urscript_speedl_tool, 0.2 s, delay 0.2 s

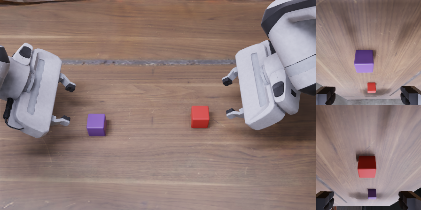R 163 687 489, -75 67 0, 0 0 -100, 77. L -205 691 474, 76 65 1, 1 -2 100, 78. Camera 795, 0 83 56, 100 0 0

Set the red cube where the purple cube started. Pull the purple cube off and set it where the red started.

speedl(in_tool([0.000, 0.000, 0.000, 0.00, 0.00, 0.00]), a=5) # right
rq_move(0) # right
speedl(in_tool([0.001, 0.001, 0.001, 0.00, 0.00, 0.00]), a=5) # left
rq_move(2) # left
